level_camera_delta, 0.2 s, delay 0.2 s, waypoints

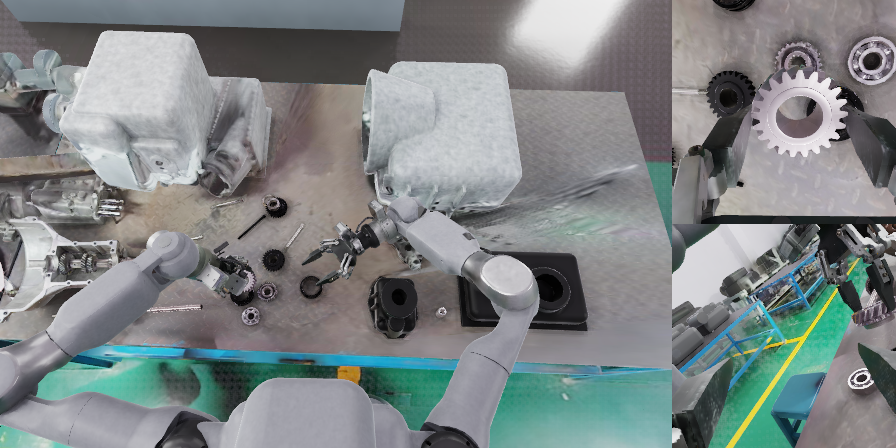R -70 1021 319, -84 5 -54, -47 42 77, 84. L -252 1088 319, 30 95 9, -55 25 -80, 60. Camera 1231, 0 91 41, 100 1 0

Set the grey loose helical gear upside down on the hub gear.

R515498499499500500501 L520543515489499535458
